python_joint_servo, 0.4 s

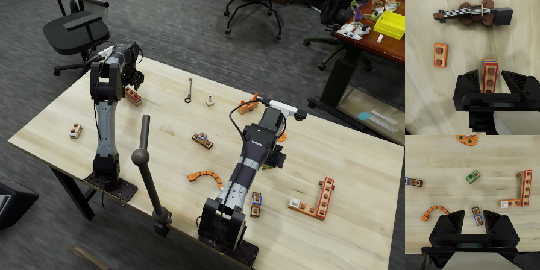R joints 1 62 70 -71 2 0, 247 -252 202, 44 -3 -90, 0 -100 4, 50. L joints 23 129 111 -63 -12 -50, 426 469 45, 6 25 -97, 96 -27 -1, 65. Camera -382 -345 1064, 56 29 -78, 47 -88 0
right.servo_j([0.014, 1.085, 1.217, -1.245, 0.041, -0.001])
right.gripper.move(0.050)
left.servo_j([0.394, 2.251, 1.941, -1.100, -0.209, -0.877])
left.gripper.move(0.065)

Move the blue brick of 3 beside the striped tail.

right.gripper.move(0.051)
left.servo_j([0.400, 2.264, 1.894, -1.036, -0.213, -0.872])
